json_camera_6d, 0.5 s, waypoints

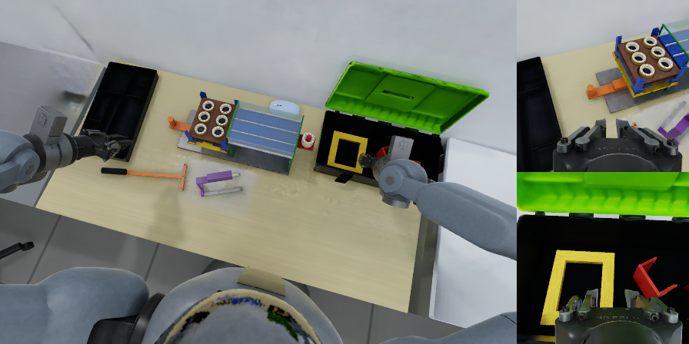R 349 -46 938, 10 -22 97, 98 20 -6, 38. L -345 -83 780, 33 -20 92, 82 54 -18, 15. Camera 948, 0 -31 -95
{"right": {"position": [0.349, -0.046, 0.938], "rotation": [0.187, -0.955, -0.231, 0.977, 0.205, -0.056], "gripper": 0.038}, "left": {"position": [-0.345, -0.083, 0.780], "rotation": [0.461, -0.820, -0.340, 0.823, 0.538, -0.180], "gripper": 0.015}}

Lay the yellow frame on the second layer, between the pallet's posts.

{"right": {"position": [0.345, -0.042, 0.950], "rotation": [0.215, -0.952, -0.216, 0.968, 0.237, -0.082], "gripper": 0.038}, "left": {"position": [-0.345, -0.083, 0.780], "rotation": [0.461, -0.820, -0.339, 0.824, 0.538, -0.180], "gripper": 0.015}}
